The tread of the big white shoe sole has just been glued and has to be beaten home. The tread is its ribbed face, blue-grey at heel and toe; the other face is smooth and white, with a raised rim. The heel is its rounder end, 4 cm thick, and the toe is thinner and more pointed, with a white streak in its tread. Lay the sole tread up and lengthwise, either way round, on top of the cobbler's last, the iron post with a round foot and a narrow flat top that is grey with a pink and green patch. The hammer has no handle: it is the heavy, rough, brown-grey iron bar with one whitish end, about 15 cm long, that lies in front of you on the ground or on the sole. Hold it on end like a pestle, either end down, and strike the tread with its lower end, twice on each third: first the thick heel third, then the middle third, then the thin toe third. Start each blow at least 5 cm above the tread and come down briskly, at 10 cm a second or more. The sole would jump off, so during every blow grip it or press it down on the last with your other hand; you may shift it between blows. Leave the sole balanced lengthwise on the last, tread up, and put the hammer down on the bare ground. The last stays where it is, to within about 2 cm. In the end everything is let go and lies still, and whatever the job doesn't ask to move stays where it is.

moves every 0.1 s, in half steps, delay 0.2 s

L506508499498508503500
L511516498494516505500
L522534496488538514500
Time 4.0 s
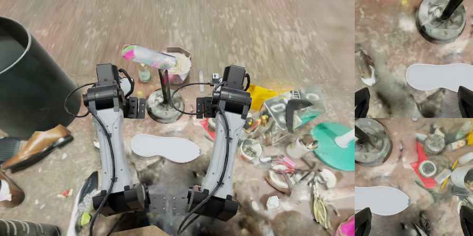C560 R536654344503588547600498498098 L463655348503590543600498498098

L532552496482554519500
L545572492477578526500
L551586489474596531500
L555592487473608532500
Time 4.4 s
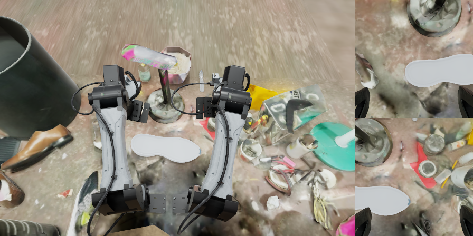C560 R536654344503588547600498498098 L467660347505593537598502480098

L555594487475616532500
L554598486477620530500
L553602483479622527500
L551612482480622522500
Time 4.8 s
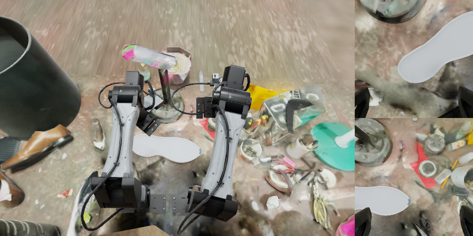C560 R536654344503588547600498498098 L476675342507598519574507433098

L550618481481620521500
L540616484484602516500
L532610488488586511500
L518592495494560505500
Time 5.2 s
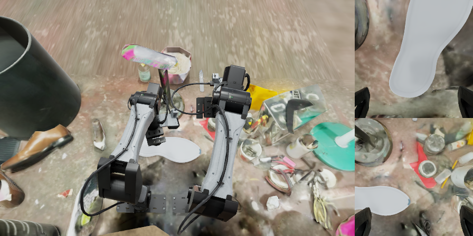C560 R536654344503588547600498498098 L484693337503600503523502403098

L511580498498542503500
L504558501502526501500
L504542501500516500500
L503524500500510500500
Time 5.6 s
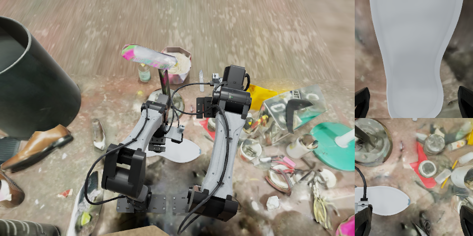C560 R536654344503588547600498498098 L486707336500600498494498400098

L502514497497506500500
L500510490494504501500
L499510487493504503500
L499510484492504501500
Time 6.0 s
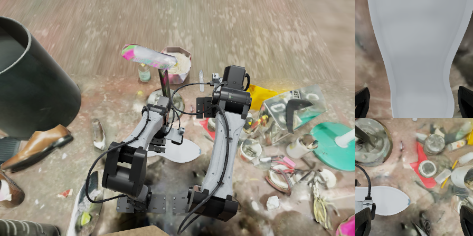C560 R536654344503588547600498498098 L486711338501600501490501401098

L497508483492504501500
L498508482492504501500
L498508482492504501500
L498508482492502501500
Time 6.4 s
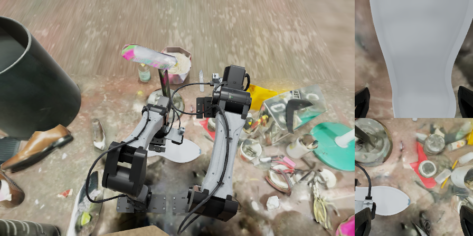C560 R536654344503588547600498498098 L486711338501600502489502401098

L498508482492502501500
L498508482492502501500
L498508482492502501500
L498508482492502501500
L497508483492502501500
L498506486493502503500
L499504487494502501500
L500502490
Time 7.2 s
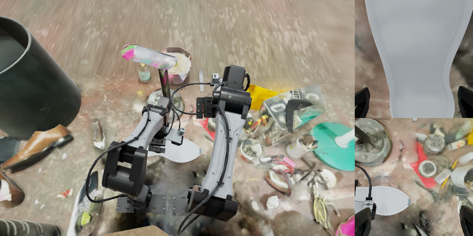C560 R536654344503588547600498498098 L486711337501600500489501401098

L499502492
L499500492
L499500492
L499500492
L499500492
L499500492
L500500493
L501500496
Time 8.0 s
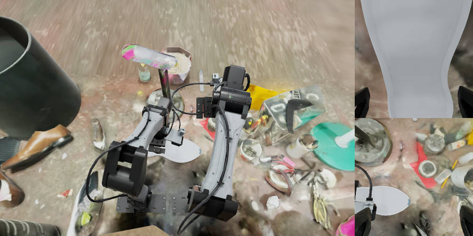C560 R536654344503588547600498498098 L486712337500600499489500401098

hold
hold
hold
L500504500
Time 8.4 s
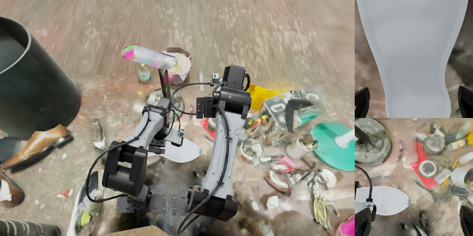C560 R536654344503588547600498498098 L486712336500600498488498401098

L500508497497498500500
L498522499
L498534499
L499544502
L501548508
L504548515507498497500
L504550515507498497500
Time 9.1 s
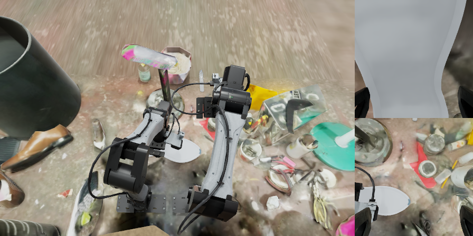C560 R537654344503588547600498498098 L485717334499600494488494401098

L503556509
L503560509
L503558507
L503550507
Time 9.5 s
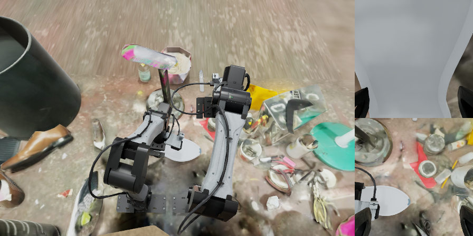C560 R537654344503588547600498498098 L485719334499600498488498401098

L503548502498498499460
L504516505502498497460
L502508501501498498460
L502508501501498498460
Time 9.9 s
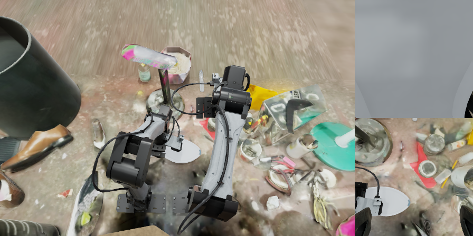C560 R537654344503588547600498498098 L486725335499600497488497401087

L502508501501498498460
L502508501501498498460
L502510501
L502508501
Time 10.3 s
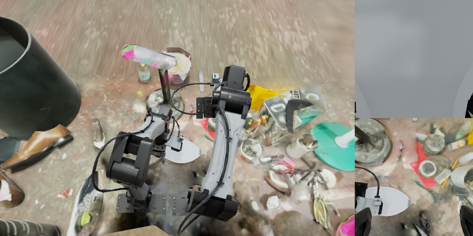C560 R537654344503588547600498498098 L486725335499600497488497401086

L502508501
L502508501
L502508501
L502508501
L502508501
L502508501
L502508501
L502508501
L502508501
L502508501
L502508501
R500500500500500500482 L502494501
R500500500500500500482 L502482501501496498490
R494504501498494503490 L492450497499476494490
R488506499498490506500 L482418495497456491490
R478510500495482511500 L471394492495424487490
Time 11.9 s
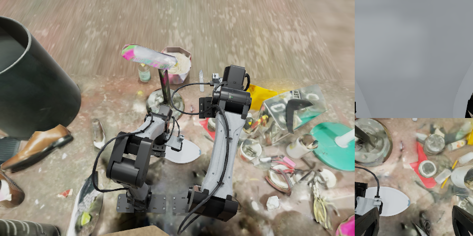C560 R536654344503588547600498498081 L486725335499600497489496401086

R471516499493474517500 L460384494497398483490
R464520499491468520500 L459400486491380482490
R460522499491466523500 L460416477488374479490
R455520498492464526500 L469428485487370476490
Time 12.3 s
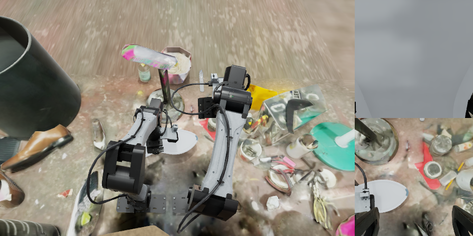C560 R534654344496589546600502504081 L481713335505600496523495403086

R452518496492462529500 L475432497488370475490
R450520495491462530500 L486438520492370470490
R449520493492462533500 L493442534494370467490
R446518494493464534500 L503446556495374458490
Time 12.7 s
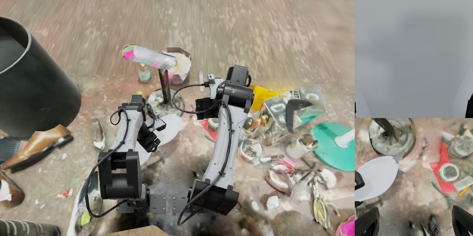C560 R530657345480588542597513519081 L476704333517598495574484435086

R444518493494466537500 L508446572497376452490
R441518493494468540500 L517444597500384441490
R440518495496470541500 L524444619502390433490
R439518497495472543500 L529438640508402425490
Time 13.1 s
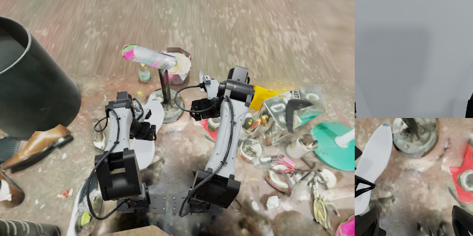C560 R524659345462585536591527533081 L475699341533594505594468490086

R436518497495474543500 L531430651513412419490
R434518500496478541500 L528422649514426420490
R431520501497480539500 L524416644513438421490
R431522505499482533500 L517418622515452433490
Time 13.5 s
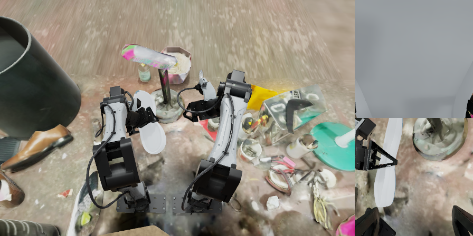C560 R517663345445578528581542541081 L479695358554581523574442534086

R432524511499486529500 L514420602514464444490
R443520512500492522500 L507430573515478461490
R456516511500496517500 L502440553514486473490
R474504509501500513500 L500448539517492483490
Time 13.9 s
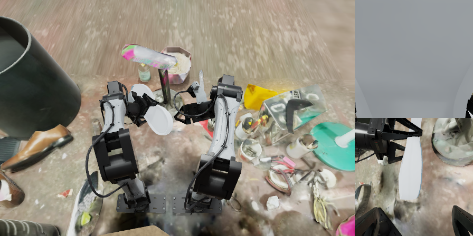C560 R508668345433571522571552547081 L481690372567565537545425550086

R484496506500500510500 L497454532515496489490
R487492501499500509500 L496458527516498491490
R487492498499500509500 L496460524516498494490
R486492495497498508500 L496460524516498494490
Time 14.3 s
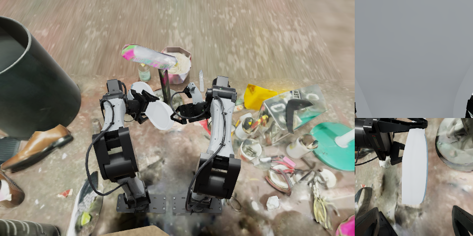C560 R505671347431569522569554548081 L482688375569560540537423552086

R487492494497498508500 L496460524516500494490
R487492494497498508500 L496460524516500494490
R489492492497498508500 L494460523516500494490
R489492492497498508500 L494460523516500494490
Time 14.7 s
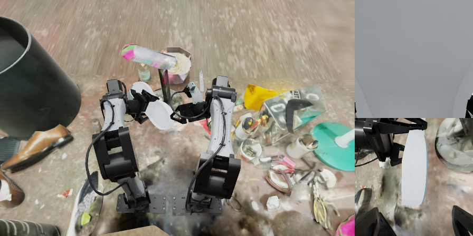C560 R505671348431569523570554548081 L482688375569560540537423552086

R489492492497498508500 L494460523516500494490
R489492492497498508500 L494460523516500494490
R489492492497498508500 L494460523518500495490
R490494493497498508500 L494462523515500496490
R492496494497500505500 L494462523515500496490
R495498497 L494462523517500497490
R496500495 L494462523515500496490
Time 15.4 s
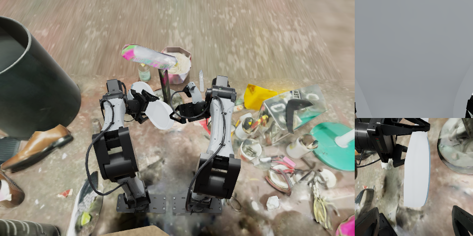C560 R504670348430567523568555548081 L482688375570560540536423552086

R498500496 L494462523515500496490
R498500496 L494462523517500497490
R498500496 L494462523515500496490
R498500496 L494462523515500496490
R498500496 L494462523515500496490
L494462523515500496490
L495462521517500497490
L496466519515500496490
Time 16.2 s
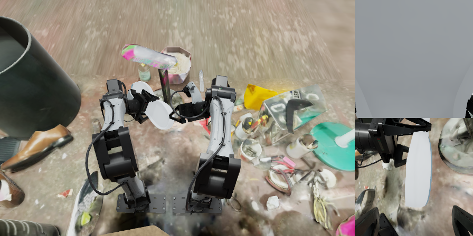C560 R504670347429567522568556548081 L482687376570559540536422551086

L498476513511500498490
L499482509508500499490
L499482509508500499490
L499482509508500499490
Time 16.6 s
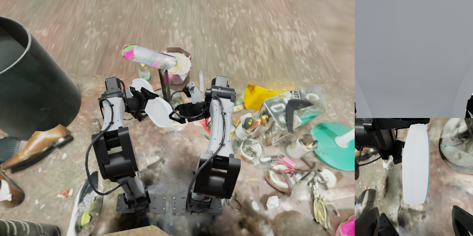C560 R504670347429567522568556548081 L481685377570557542536420549086

L499482509508500499490
L499482509508498499490
L497482508508498499490
L497484508507498500490
L498486506506500499490
L499486504
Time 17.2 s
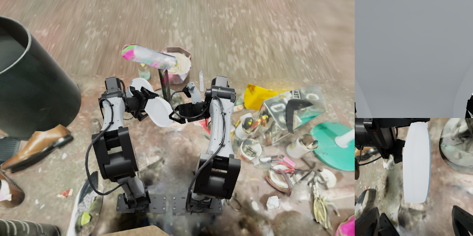C560 R504670347429567522568556547081 L481685378570557543535420548086

L499486504
L499486504
L498488503
L498488503
L498488503
L499488504
L499488504
L499488504
L500488503
L500490503
L499490502
L499490502
L499490502
L500490503
L499490502
L499490502
R492508504 L499490502
R484516506 L500490503
R469528510 L499490502
R463534518 L499492502
R461536524 L499492502
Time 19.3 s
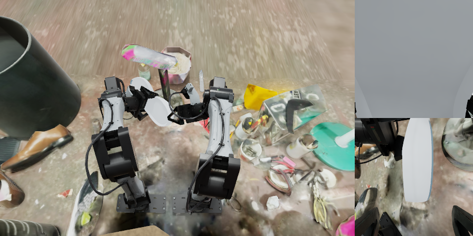C560 R501671346428567519567558547081 L481684378571556543535419548086

R465534532507504497500 L499492502
R474528533508504499500 L499492502
R482522533509506497500 L499492502
R492516529508506496500 L500492503
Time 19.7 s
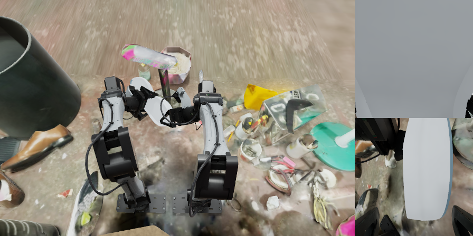C560 R494677346427566517565560547081 L481684378571556543535419548086

R497512525506506495500 L500494500
R504506522506504495460 L500494500
R506508519506504495460 L500496500
R506508516505504493460 L500496500
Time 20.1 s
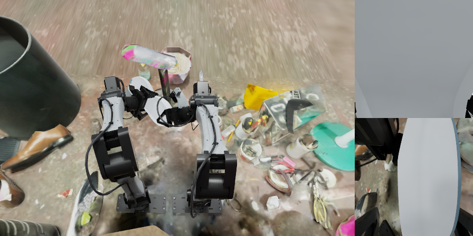C560 R491679348427566518565560547072 L481683378571556544535419547086

R504506512505502496460
R501502508503500500467
R501502508503500500471
R501502508503500500471
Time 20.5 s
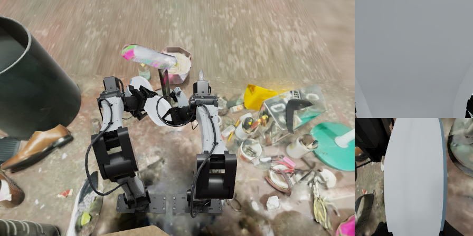C560 R492680349428567520567558547030 L481683378571555544534419547086

R501502508503500500471
R501502508
R500502507
R501502508
R501502508
R501502508
R501502508
R501502508
R500502507
R501502506
R501502506
R501502506
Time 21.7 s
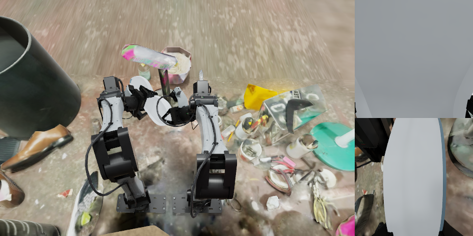C560 R492680349428567520567558547029 L480683378571555544534418547086

R501504506
R501504506
R501504506 L501502498500500500514
R503504507 L501502498500500500514
R503504507 L500502500500500500512
R501502506 L501506498
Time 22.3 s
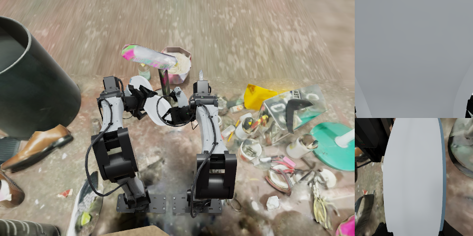C560 R492680349428566520567558547029 L480682379570555545534418546092

R502502504 L502508497
R502502504 L502508497
R502502504 L493502493
R502502504 L483494486
R504498505508496496490 L459478471496500499500
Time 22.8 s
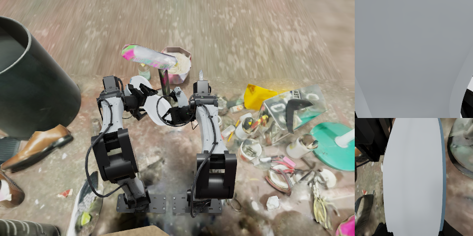C560 R492680349428566520567558547029 L480682379570555546535418545098

R505492506515492493490 L438464459496498499500
R511468512543476484490 L413460447494494505500
R516444516572460474490 L405466434491492509500
R521416519594448466490 L409484427488492511500
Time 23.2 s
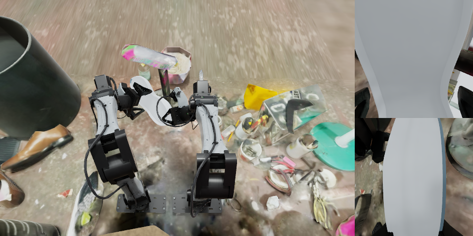C560 R493681349429568521567555550029 L472677377567556549537418544098

R522390520611440460490 L417498427484492516500
R522370520619440456490 L427512430481496521500
R522362520620440454490 L431518435482500526500
R521352522621448453490 L430528439479506534500
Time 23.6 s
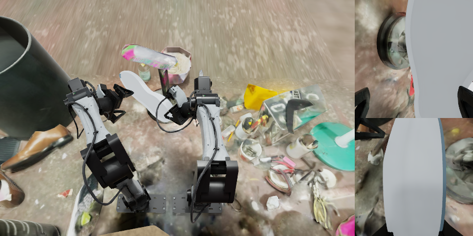C560 R496674353434568531557520579029 L454672370557562554542422546098

R518340523620454454490 L428538445475510539500
R518324527621464455490 L428552450472518544500
R518308534623470457490 L426568453465524546500
R523304548624478455490 L422588455458530546500
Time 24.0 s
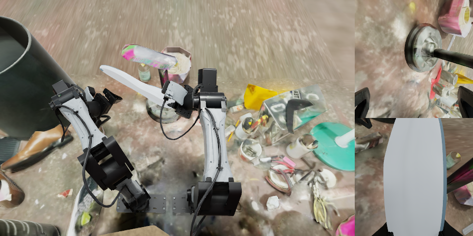C560 R500656358437560549533464587029 L442673363542574552558434548098

R528304558625486453490 L420598454451534549500
R539330588616498452490 L418612453446540550483
R547350611610510450490 L418620453443544550483
R551392623591518454490 L428622460445544544490
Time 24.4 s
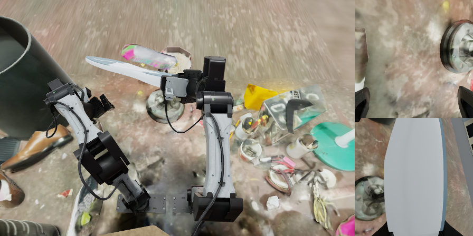C560 R503632367439541568510419557029 L430682359525590536579460545094

R553428627575522459490 L437622468449542538500
R546452598558522470490 L458614473457532526500
R540460572548520477490 L473612472464524516500
R529464539538516487490 L487596474473514508500
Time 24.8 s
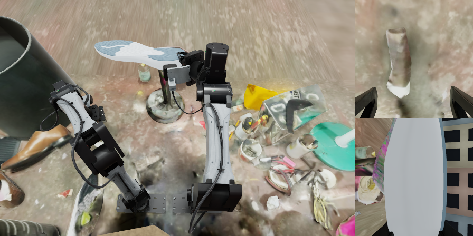C560 R508623385448526581492404526029 L419697355506599514594490533081

R522464525530512492490 L496578478480508501500
R516462516525510496490 L503558482485504497500
R513456509523508499490 L509546484485502494500
R513454506520508499490 L513542482484500491500
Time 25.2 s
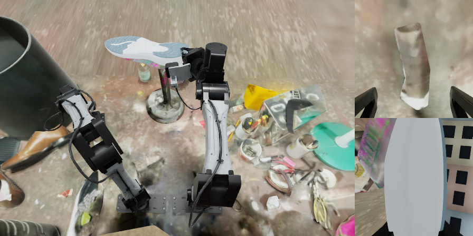C560 R511624391454522586485403517029 L415707353499600506596500526081

R511456505519506501490 L515542481484500489500
R511456505516506501490 L517542480484500489500
R509456504516506501490 L517540480484500489500
R509456504516506501490 L517538480485498490500
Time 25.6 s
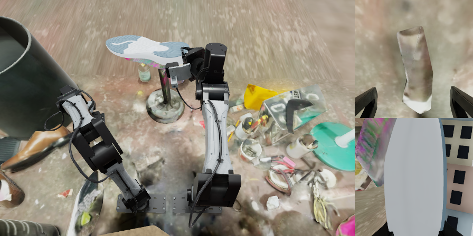C560 R512624391454521586484403515029 L414707353498600506597501525081

R509456504516506501490 L518538481485498490500
R509458504516506501490 L518538481485498490500
R509458504516506501490 L519538479484498489500
R510456502516506501490 L519538479484498489500
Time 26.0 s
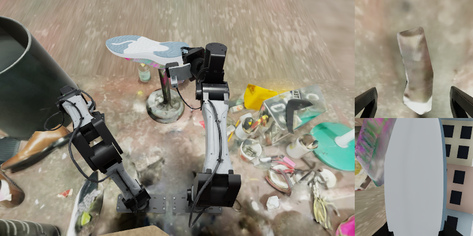C560 R512624391454521586483403515029 L414708353497600507597501525081

R510456502516506501490 L520538478484498489500
R509458504516506501490 L520538478484498489500
R509458504516506501490 L520538478484498489500
R509456504516506501490 L520538478484498489500
R509456504516506501490 L520538478484498489500
R509458504515506503490 L517536480485498490500
R509456504515506503490 L513524485489498492500
R510456502515506503490 L508510489493498495500
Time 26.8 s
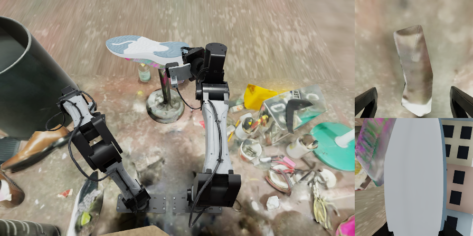C560 R512624391454521586483403515029 L415710353499600504597500525081

R509456504515506503490 L506502492
R509458504515506503490 L505500493
R509458504515506503490 L505500493
R509456504515506503490 L505500493
R510456502515506503490 L505500493
R510456502515506503490 L505500493
R509456504515506503490 L505500493
R509456504515506503490 L505500493
R509456504515506503490 L505500493
R510456502515506503490 L503500495
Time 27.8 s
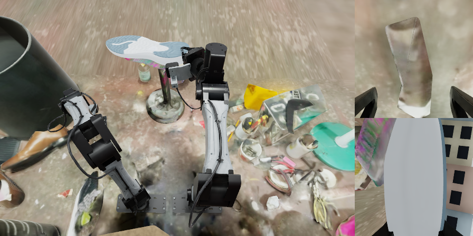C560 R512624391454521586483403515029 L416712352501600501597499525081

R509456504515506503490 L503500495
R509458504515506503490 L503500495
R510460502515506503490 L503500495
R510460502515506503490 L503500495
R510462502513506502490 L503500495
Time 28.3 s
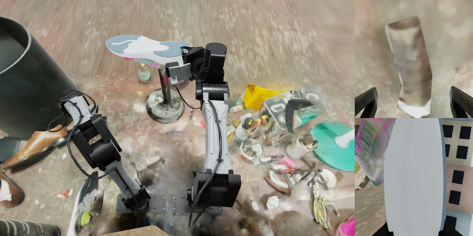C560 R512623391454520587483402514029 L416712351501600501597499525081

R509464501512506504490 L503500495
R509466501512506504490 L502500497
R509466501512506504490
R509466501512506504490
